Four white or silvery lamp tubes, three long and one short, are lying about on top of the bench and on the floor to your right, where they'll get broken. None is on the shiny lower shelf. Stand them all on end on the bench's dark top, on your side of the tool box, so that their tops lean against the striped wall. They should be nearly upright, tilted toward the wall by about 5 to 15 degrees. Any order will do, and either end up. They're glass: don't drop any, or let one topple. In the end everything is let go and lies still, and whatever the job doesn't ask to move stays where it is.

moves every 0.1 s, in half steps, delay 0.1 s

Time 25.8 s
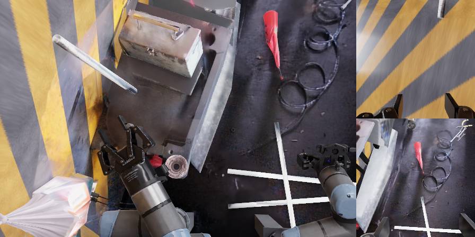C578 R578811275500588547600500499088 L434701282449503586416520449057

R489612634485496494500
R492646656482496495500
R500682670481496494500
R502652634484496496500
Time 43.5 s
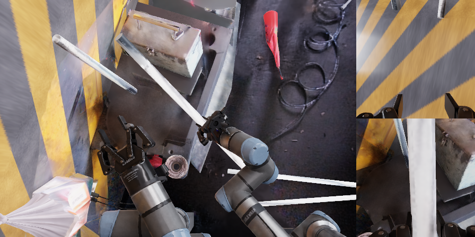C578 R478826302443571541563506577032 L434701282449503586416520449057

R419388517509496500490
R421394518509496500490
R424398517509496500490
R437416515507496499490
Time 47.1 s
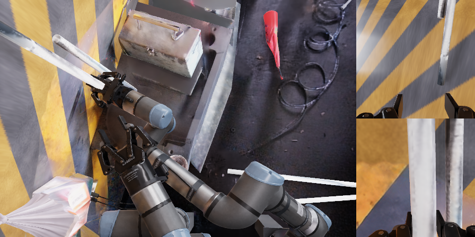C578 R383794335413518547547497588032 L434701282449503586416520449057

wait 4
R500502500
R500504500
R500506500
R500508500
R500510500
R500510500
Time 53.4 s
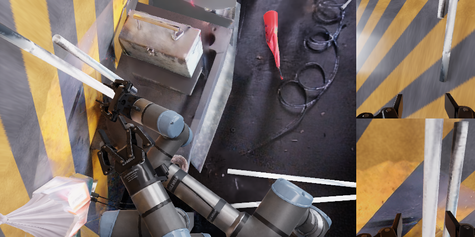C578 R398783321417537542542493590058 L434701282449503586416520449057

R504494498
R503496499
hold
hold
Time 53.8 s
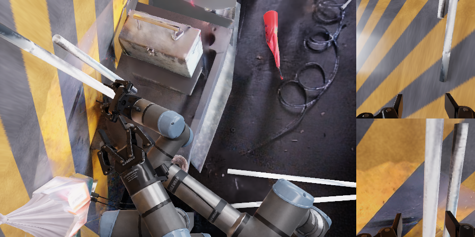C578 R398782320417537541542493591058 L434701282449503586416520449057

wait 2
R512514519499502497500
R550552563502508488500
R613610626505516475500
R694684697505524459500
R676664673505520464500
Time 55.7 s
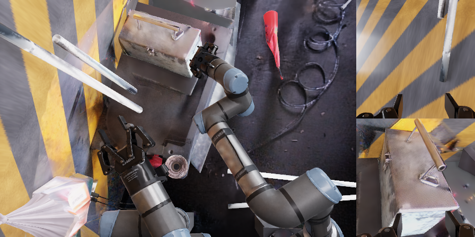C578 R482845374455570556553471579058 L434701282449503586416520449057

R791678533483512465500
R734644522485510473500
R690618513488508477500
R787670492478510469500
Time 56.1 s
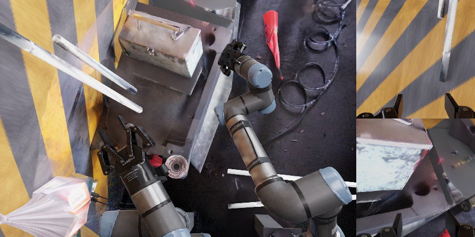C578 R507860378465576554553469579058 L434701282449503586416520449057

R727636488482508476500
R684610487486506480500
R766654455477508476500
R712624459481506480500
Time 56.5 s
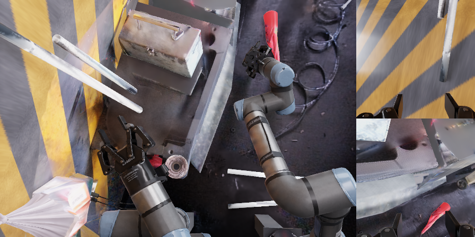C578 R537877377475583549553469579058 L434701282449503586416520449057

R800672419470508476500
R736636429476506482500
R675602443482506487500
R709622411476506486500
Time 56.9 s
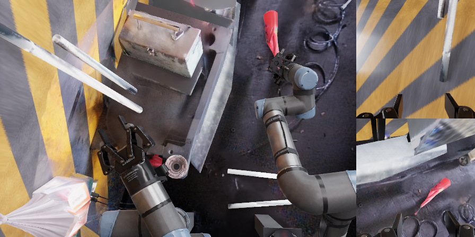C578 R568894370484590541552472581058 L434701282449503586416520449057

R733636384474506485500
R699616396476504489500
R692614388476504489500
R645590405481502494500
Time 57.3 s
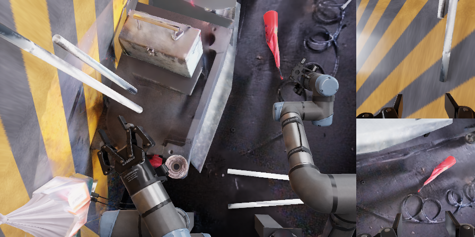C578 R592907358490594533553477582058 L434701282449503586416520449057

R601564431485502494500
R562542455490502497500
R533524475494500499500
R517514487
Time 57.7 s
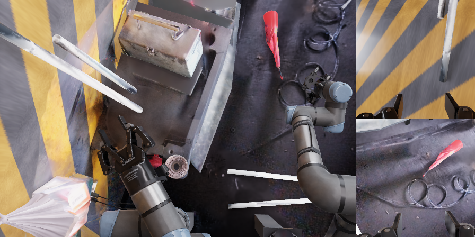C578 R604914351492596528553480582058 L434701282449503586416520449057

R507510492
R502506497
R501506498
hold
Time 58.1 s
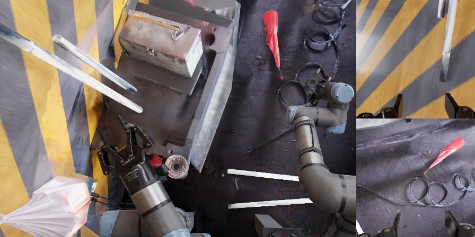C578 R605915350492596527553481583058 L434701282449503586416520449057

hold
hold
hold
R499496502
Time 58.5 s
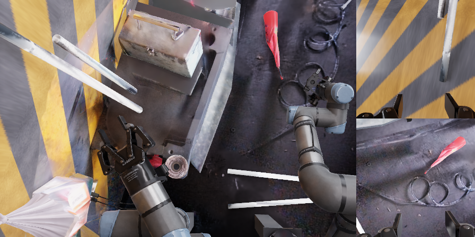C578 R605916350491596527553481583058 L434701282449503586416520449057

R499496502
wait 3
R501504503
R507522508
R514550515499498497500
R526590524498496496500
R537632528494492494500
R549674532493490492500
R557716530493488492500
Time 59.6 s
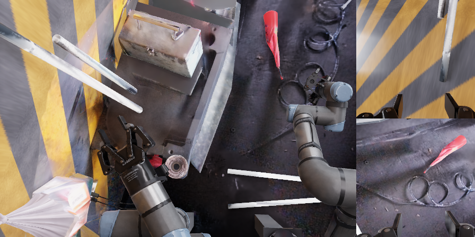C578 R608927353492596526551482584058 L434701282449503586416520449057

R566756521492486491500
R553708512492488493500
R558736498492486493500
R561768482491486492500
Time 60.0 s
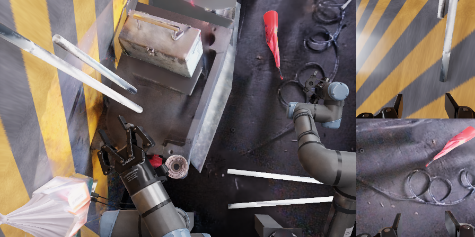C578 R614950356494597523546482587058 L434701282449503586416520449057

R549720479494488494500
R553760459492486493500
R539694464494490494500
R545740440492488493500
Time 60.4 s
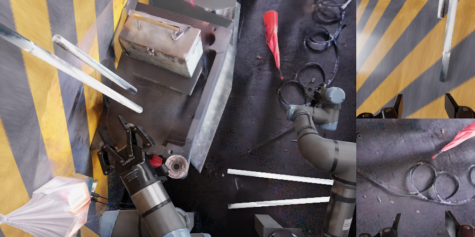C578 R620979354496598520541484590058 L434701282449503586416520449057

R548786410490484494500
R540738421491488495500
R541780387490484494500
R529708408493488496500
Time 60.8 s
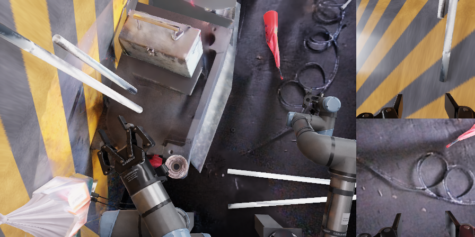C578 R625999345497599516535486593058 L434701282449503586416520449057

R530748374491486495500
R520688399493490496500
R520732359491486495500
R514676386493490496500
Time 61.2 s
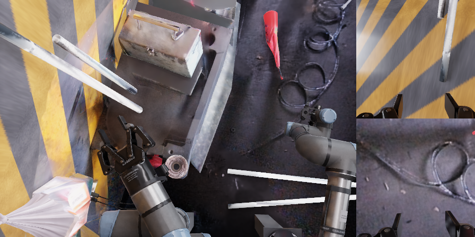C578 R628999334498599513530488595058 L434701282449503586416520449057

R512718344490486497500
R507666373494490499500
R503704332492488498500
R501656365494490499500
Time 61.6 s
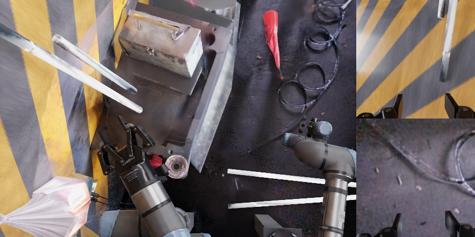C578 R630999317499600510525491596058 L434701282449503586416520449057

R495686325492488498500
R488704289490486497500
R488666321492488498500
R483674295492488498500
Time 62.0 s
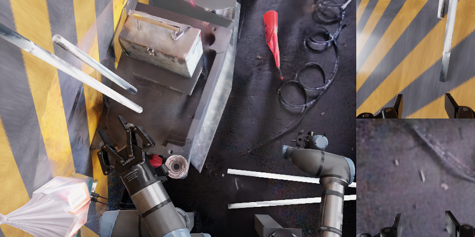C578 R629999300499600507520493598058 L434701282449503586416520449057

R474670281492488498500
R478632322494490499500
R474628313492490498500
R471618316492490498500
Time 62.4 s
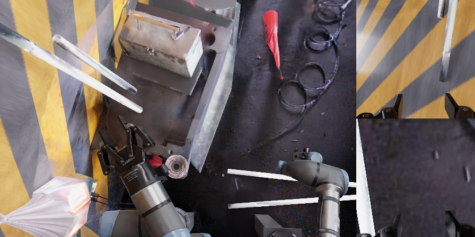C578 R627999274500600504515496599058 L434701282449503586416520449057

R469608319494490499500
R471592336494490499500
R476570372496492500500
R485544413
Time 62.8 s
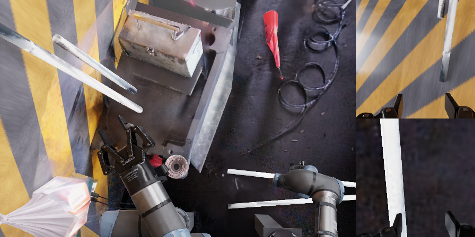C578 R624999256500600501512499599058 L434701282449503586416520449057

R491526447
R494514469
R496508482
R499504490
